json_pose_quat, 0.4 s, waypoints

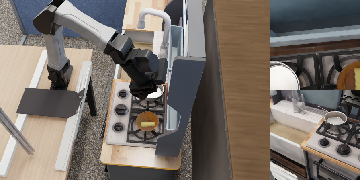R 358 -102 104, 49 -2 -87, -10 -99 -4, 28. Camera 386 -743 1009, -5 59 -81, 100 9 0
{"arm": {"position": [0.358, -0.102, 0.104], "rotation": [0.006, -0.966, 0.052, -0.253], "gripper": 0.028}}

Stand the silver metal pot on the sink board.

{"arm": {"position": [0.328, -0.056, 0.114], "rotation": [-0.009, -0.967, 0.127, -0.220]}}
